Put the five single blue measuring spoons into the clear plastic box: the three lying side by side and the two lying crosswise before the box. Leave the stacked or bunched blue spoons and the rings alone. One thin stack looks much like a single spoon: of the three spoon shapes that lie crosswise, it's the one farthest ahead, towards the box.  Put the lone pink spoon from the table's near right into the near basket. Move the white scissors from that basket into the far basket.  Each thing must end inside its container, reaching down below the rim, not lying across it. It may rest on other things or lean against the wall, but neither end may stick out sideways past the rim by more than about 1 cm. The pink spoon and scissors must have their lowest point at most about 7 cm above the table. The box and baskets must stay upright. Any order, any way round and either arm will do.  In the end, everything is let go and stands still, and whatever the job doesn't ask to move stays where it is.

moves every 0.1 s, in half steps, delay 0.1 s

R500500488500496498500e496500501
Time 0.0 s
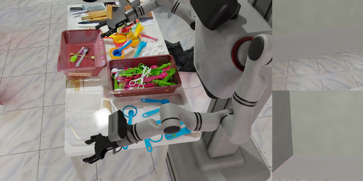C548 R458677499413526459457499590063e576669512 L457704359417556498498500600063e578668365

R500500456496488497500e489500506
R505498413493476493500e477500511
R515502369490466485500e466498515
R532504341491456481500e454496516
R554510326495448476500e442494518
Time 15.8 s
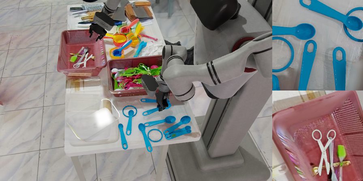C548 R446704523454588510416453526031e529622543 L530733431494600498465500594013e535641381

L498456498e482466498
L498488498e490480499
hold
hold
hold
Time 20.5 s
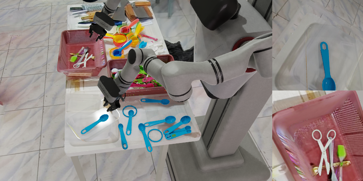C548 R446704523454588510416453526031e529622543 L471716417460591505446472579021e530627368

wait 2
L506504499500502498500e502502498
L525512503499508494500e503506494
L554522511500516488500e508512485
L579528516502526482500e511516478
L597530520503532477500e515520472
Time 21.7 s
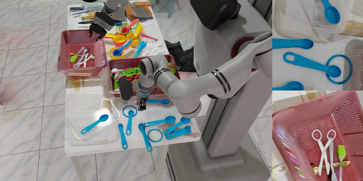C548 R446704523454588510416453526031e529622543 L515725427498596527491473596021e538635357

L614488526518540484500e527522472
L600482523519534488500e527518472
L583482517517528490500e521516479
L560484514513520492500e516512486
L535490508507510495500e509508493
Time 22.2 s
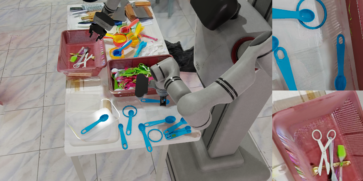C548 R446704523454588510416453526031e529622543 L536721432515591538513460591021e543639352

L512494502e504504498
hold
hold
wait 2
L496526513501498504500
L491554525501496508500
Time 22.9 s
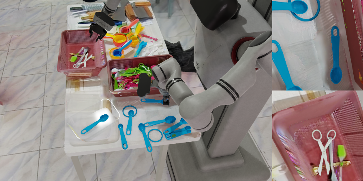C548 R446704523454588510416453526031e529622543 L537722433515591539514459590021e544641352

L497542523
L497538523501498504500
L493552527501498506500
L501548524
L503534520
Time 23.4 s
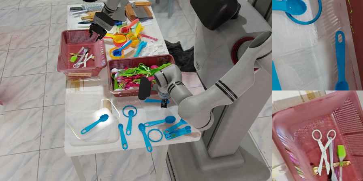C548 R446704523454588510416453526031e529622543 L536735439510591539514459590021e546647357

L502524514
L503518510
L501514504500500502490
L500510502500500502490
L500510500500500500483
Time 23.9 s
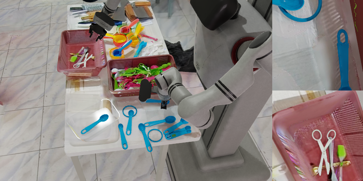C548 R446704523454588510416453526031e529622543 L536739441510591540515459590012e547650360

L500510500500500500488
L502506500
L502504498
L500488484
L498472472
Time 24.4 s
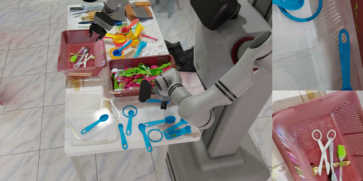C548 R446704523454588510416453526031e529622543 L536738440510591540515459590004e547649358

L493448463
L491432459
L492458473
L497490490
L502500500
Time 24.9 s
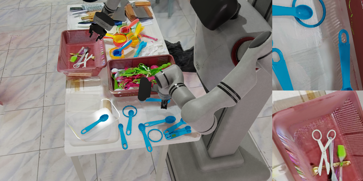C548 R446704523454588510416453526031e529622543 L535728433509591540515459590004e547644351

hold
L471494498502488500497
L441488494502478502497
L444490491502482504497
L447492495502482504497
L434492492502476504497
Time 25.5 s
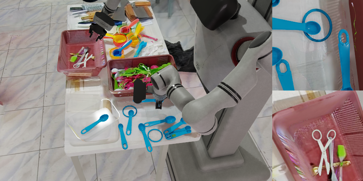C548 R446704523454588510416453526031e529622543 L525726432503591542502458591004e546643350

L424490490501474506497
L424492490501474506497
L424492492503474506497
L426494491502474504498
L427496493501476504498
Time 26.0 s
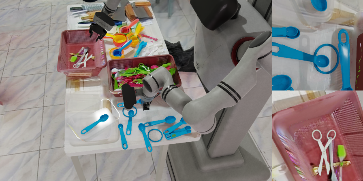C548 R446704523454588510416453526031e529622543 L504724428488590542480456588003e545642352

L427496495501476506498
L427496495501476506498
L427498493501474506498
L427498495501474506498
L429498495501476506498
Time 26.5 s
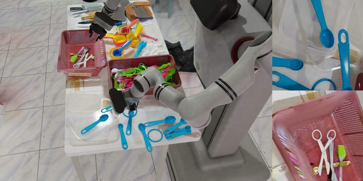C548 R446704523454588510416453526031e529622543 L488724426476589538463455581003e542642356

L429500495501478506498
L427506495501478506498
L427508495501476504498
L456502500501486504498
L462514501501490504498
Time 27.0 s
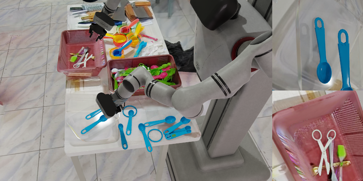C548 R446704523454588510416453526031e529622543 L471725424466588533450453573003e539642364

L449534497500488502498
L454532500500490502498
L469528508502494502498
L476532505
L489518506502498500514
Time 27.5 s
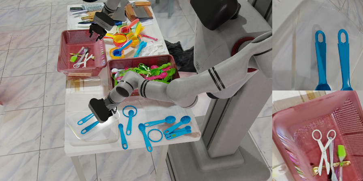C548 R446704523454588510416453526031e529622543 L461735422462588530445453569004e537642373

L497502510502498500513
L499496504500500500510
L498496502
L509464495
L519430488
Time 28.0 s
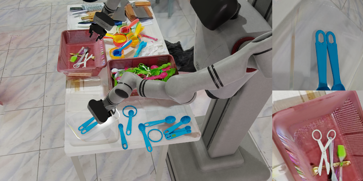C548 R446704523454588510416453526031e529622543 L462731424463587531444452568015e537641372

L535422461496502502514
L550424449496500501514e515462397
L533460461496500501509e510472438
L506490481
L501502496
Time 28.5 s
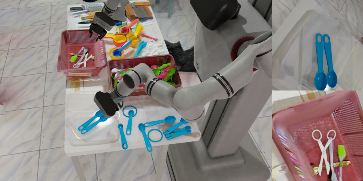C548 R446704523454588510416453526031e529622543 L469717417462588530445453569029e538636356

hold
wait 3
L504502498498514498500
L507502495496526499500
L509498493494528499500
L511498493494532499500
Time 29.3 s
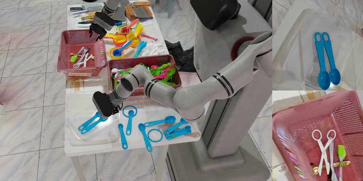C548 R446704523454588510416453526031e529622543 L471718416468589532457456579029e538635356

L511500493494534499500
L513500490492534499500
L513498494492534499500
L511498494494534499500
L513500494494534501500
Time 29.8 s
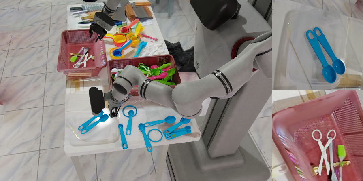C548 R446704523454588510416453526031e529622543 L475718413480592534488463592029e536632357

L516500496494534501500
L516500496492534503500
L514500498492534503500
L516502496494536503500
L513502494494536503500
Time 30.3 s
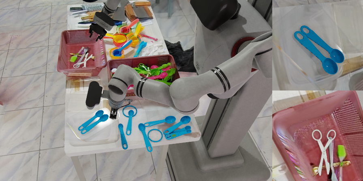C548 R446704523454588510416453526031e529622543 L479719411488594533521470593029e534630359

L513500494495536505500
L514498498495534505500
L516500496495534505500
L513502492495536507500
L513502490497536506500
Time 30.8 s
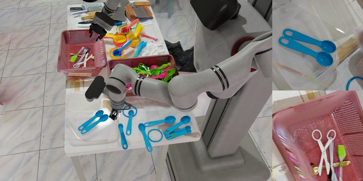C548 R446704523454588510416453526031e529622543 L483719409494595531557478579029e534629360

L513502490497534506500
L515502490497534506500
L515502492497536506500
L515502492497536506500
L515502492497536506500
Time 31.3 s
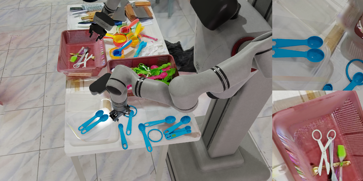C548 R446704523454588510416453526031e529622543 L486719407497596529580485558029e534629359

L515502492499534506500
L515502492501534508500
L515502490501536508500
L515502490501536508500
L515502492501534508500
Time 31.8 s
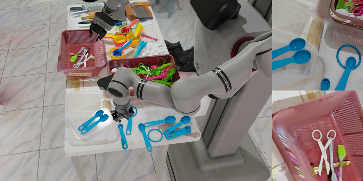C548 R446704523454588510416453526031e529622543 L490720404500596529597493524029e535630357

L515502492501532506500
L509500495500520502500
L507500495502520504500
L509500495503528506500
L509500495502518504500
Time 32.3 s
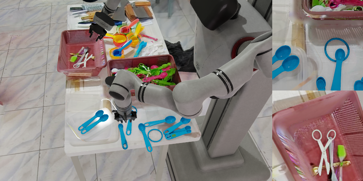C548 R446704523454588510416453526031e529622543 L492720402502595530600497501029e536630355

L506500499502516504500
L506500497502522504500
L504500499502512502500
hold
L501498504
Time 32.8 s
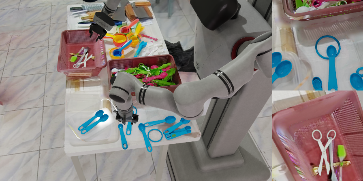C548 R446704523454588510416453526031e529622543 L494721401504595530599499489029e537630354

L499498504
hold
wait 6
L503520524500500500506
L506542544500498500506
L508534533
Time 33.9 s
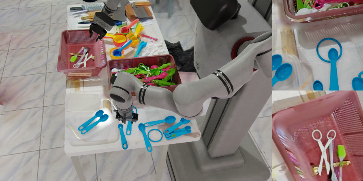C548 R446704523454588510416453526031e529622543 L494724407503595531600500490034e537632357

L507542519
L502560516
L506546513
L505530509
L501530508
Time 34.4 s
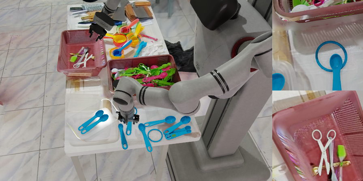C548 R446704523454588510416453526031e529622543 L494735411503595531600500491035e537638364

L503528508
L503520506
L502512502500502500465
L502508500500502500465
L500504500500500500479
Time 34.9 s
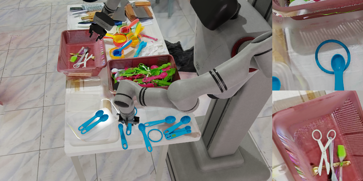C548 R446704523454588510416453526031e529622543 L495739412504595531599500490015e537639366

L500502502500500500486
L500480500500500500486
L500460500500500500486
L499434494
L501416492
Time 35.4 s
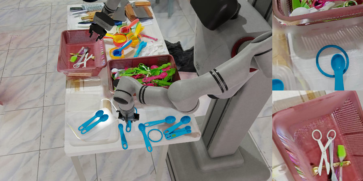C548 R446704523454588510416453526031e529622543 L495731413504595532600499491015e536637363

L499446492
L499484494
L503500496
L501502496
L501502496
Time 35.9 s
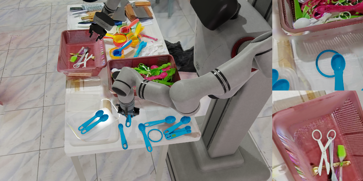C548 R446704523454588510416453526031e529622543 L494724412503595532600499492015e536633359

L501502496
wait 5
L494500499500488500490
L486500500502476500490
L478498499502470502490
L474496499502466502490
L472496500504466501490
L472496500504466503490
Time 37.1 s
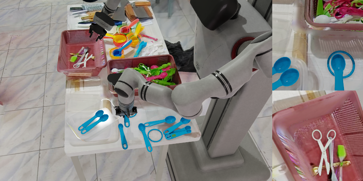C548 R446704523454588510416453526031e529622543 L489724412494594533597499522015e537634356

L472496500502464504490
L474496499502464502490
L474498499502466504490
L474498499502466504490
L476498499502466504490
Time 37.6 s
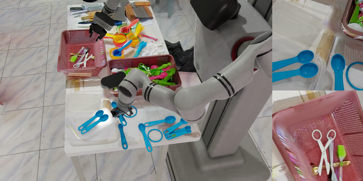C548 R446704523454588510416453526031e529622543 L482723413481593531584499554015e539635355

L474496499502466504490
L474496499502466504490
L474496501502466504490
L476498505502468504490
L476498505502468504490
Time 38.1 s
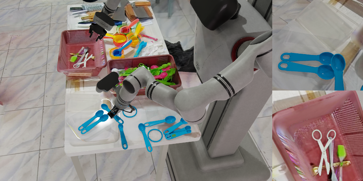C548 R446704523454588510416453526031e529622543 L476723412469592525560499580015e539636356

L476496505501466504490
L476496505501466506490
L476496505501468506490
L476496503501468504490
L476496503501466504490
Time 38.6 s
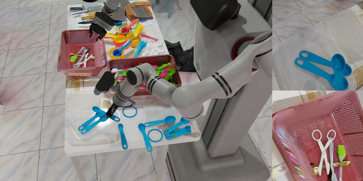C548 R446704523454588510416453526031e529622543 L470722412459590514530499595015e538638362

L474494505501466504490
L474496505501468504490
L474494505501466504490
L476502503499466504490
L474506505499466504490
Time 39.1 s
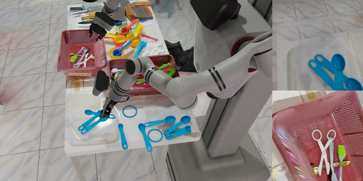C548 R446704523454588510416453526031e529622543 L464722412454589501500499600015e536639372

L475528507499470504490
L473544508501476504490
L483546510500488502490
L489538511
L495520511502500500514
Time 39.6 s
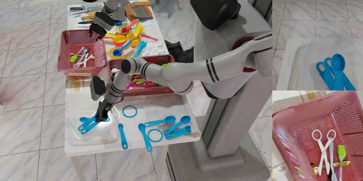C548 R446704523454588510416453526031e529622543 L459732412454588491482500598016e535640386

L499502508502500500513
L497496506502500500510e492488497
L499496504e491486495
L503464496
L515438492
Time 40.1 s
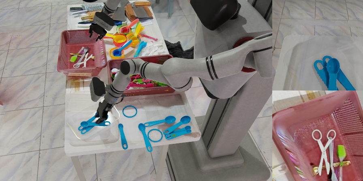C548 R446704523454588510416453526031e529622543 L460730414454589493482499598027e534638385

L531430474498500502521
L548430466498500502521
L531462474498500500513
L504490483e496488488
hold
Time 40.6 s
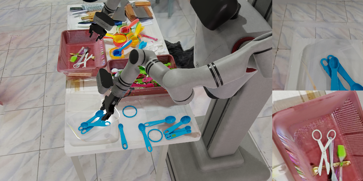C548 R446704523454588510416453526031e529622543 L467718409454588492482500598048e533635371

L496496501
hold
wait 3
L513502494500512498500
L527502490502524498500
L536504481503530496500
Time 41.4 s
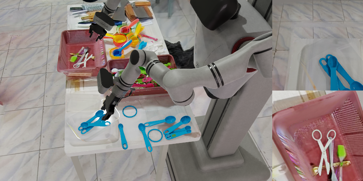C548 R446704523454588510416453526031e529622543 L469717409454589497491499600048e534634366

L540504479503534496500
L542504478503534496500
L542504480503536494500
L540502479503534494500
L540502481503534496500
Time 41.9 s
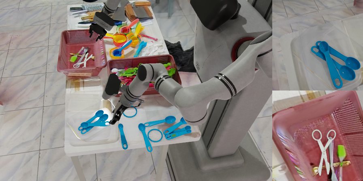C548 R446704523454588510416453526031e529622543 L479718404460590514526496597048e540631349

L542504480503534496500
L544504480503534494500
L542502480501534494500
L542500482501534494500
L542502484501534494500
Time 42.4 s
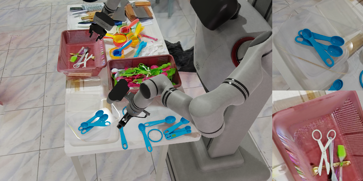C548 R446704523454588510416453526031e529622543 L490718400471592527557494582048e546626339

L542502480501532492500
L542502480499534492500
L542502480499534494500
L542502482499534494500
L540502483499530492500
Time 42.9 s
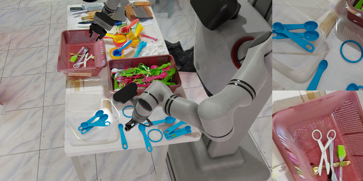C548 R446704523454588510416453526031e529622543 L502719395488593534583491555048e549623335

L523500491499518496500
L519500491499514496500
L523502491499518496500
L521502491499516496500
L517500494500514498500
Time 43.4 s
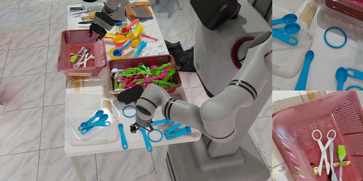C548 R446704523454588510416453526031e529622543 L507719393496594534590489542048e550623334

L510500497500508498500
L509500495500508498500
L514500496500512498500
L516500496500512498500
L514500496498510498500
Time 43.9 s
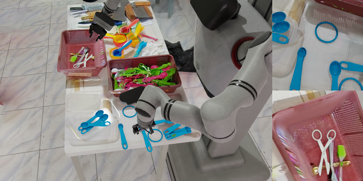C548 R446704523454588510416453526031e529622543 L510719391501594534594487533048e550623334

L508500499
hold
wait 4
L491504527
L485510554502502500500
L486530560
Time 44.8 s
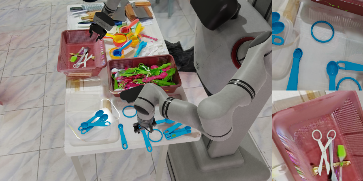C548 R446704523454588510416453526031e529622543 L509721397502594534594487531048e547626338

L490550550
L495546537
L498542529
L499548522
L502544518
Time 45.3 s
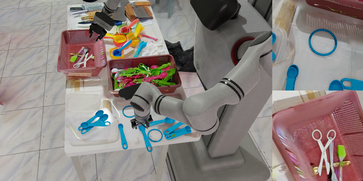C548 R446704523454588510416453526031e529622543 L508732405502594534594487530048e544632345

L500532514
L499522508
L501516506
L500512502500498500460
L498506502500500502460
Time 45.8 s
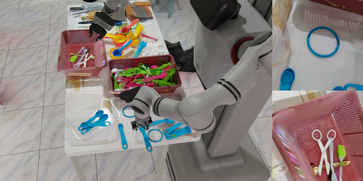C548 R446704523454588510416453526031e529622543 L508738407502594534594487530035e543636348

L498504500500500500466
L500502500500498500473
L500480500500498500473
L500460498500500500473
L494432497
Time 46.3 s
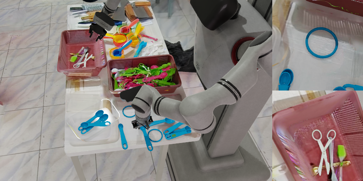C548 R446704523454588510416453526031e529622543 L509732407502594533594487530028e543633347

L496412501
L496444499
L496484497
hold
hold
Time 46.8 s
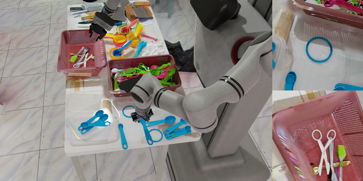C548 R446704523454588510416453526031e529622543 L508723407502594533595487530028e542628344

hold
L482496502502488500490
L466494502504476498490
L452492506506468497490
L446490507508466497490
L444490507508464499490
L444490507508464499490
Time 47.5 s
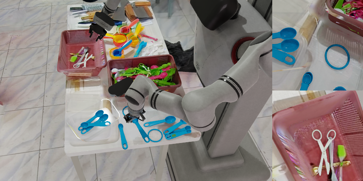C548 R446704523454588510416453526031e529622543 L496721407493593537580482558028e541629346

L444490507508466501490
L444490507508464501490
L444490505506464499490
L444490505506466501490
L444490507508466503490
